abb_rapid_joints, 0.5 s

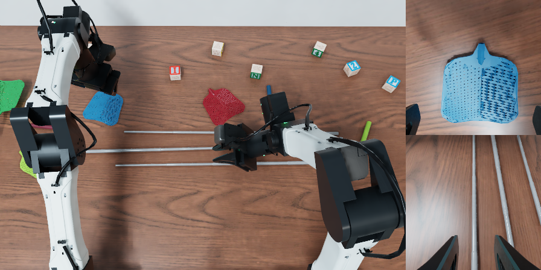R joints 14 109 56 -18 -55 -69, 314 -36 73, -1 84 -55, 100 2 1, 30. L joints 3 147 138 -78 3 21, 507 283 75, 7 -2 -100, -30 -96 0, 90. Camera 3 -16 893, 41 2 -91, 1 -100 -2
T_ROB_R: MoveAbsJ [14.0,109.2,55.8,-18.3,-54.8,-68.7], vmax, fine, tool0;
T_ROB_R: g_MoveTo 30.1;
T_ROB_L: MoveAbsJ [3.1,146.9,138.0,-77.6,2.6,21.5], vmax, fine, tool0;
T_ROB_L: g_MoveTo 89.7;

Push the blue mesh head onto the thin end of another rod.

T_ROB_R: g_MoveTo 29.6;
T_ROB_L: MoveAbsJ [2.8,147.5,139.4,-77.8,3.1,20.3], vmax, fine, tool0;
T_ROB_L: g_MoveTo 90.9;
